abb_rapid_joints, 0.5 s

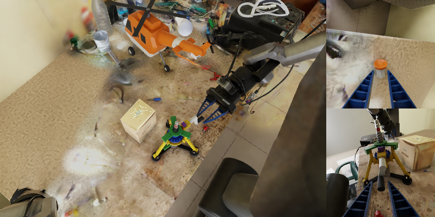R joints 2 -51 38 -79 31 -55 -37, 218 -123 92, 25 93 -26, 94 -29 -15, 30. L joints -64 52 -105 -53 -102 -14 128, 518 390 32, 47 8 -88, 85 20 48, 26. Camera 156 215 733, 27 -40 -88, -82 -57 0
T_ROB_R: MoveAbsJ [1.5,-51.2,37.6,-78.7,31.1,-55.1,-37.3], vmax, fine, tool0;
T_ROB_R: g_MoveTo 30.4;
T_ROB_L: MoveAbsJ [-64.2,52.1,-105.0,-53.1,-102.3,-14.2,127.6], vmax, fine, tool0;
T_ROB_L: g_MoveTo 26.4;

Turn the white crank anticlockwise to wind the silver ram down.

T_ROB_R: MoveAbsJ [0.4,-50.2,38.4,-78.3,31.5,-54.3,-36.5], vmax, fine, tool0;
T_ROB_R: g_MoveTo 0.0;
T_ROB_L: MoveAbsJ [-59.7,48.3,-96.7,-44.8,-93.3,-15.8,143.4], vmax, fine, tool0;
T_ROB_L: g_MoveTo 0.0;
